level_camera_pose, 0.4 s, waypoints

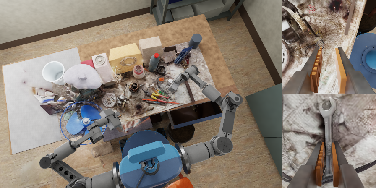R 252 1334 397, -12 99 8, 58 0 82, 8. L -160 1230 144, 42 85 32, 59 1 -80, 14. Camera 1348, 0 97 24, 100 0 0
R563833349488599508558500582008 L460807286542585532559501420014

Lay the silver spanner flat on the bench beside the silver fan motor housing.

R560833349488599508558500582000 L461807286543585532560500420013
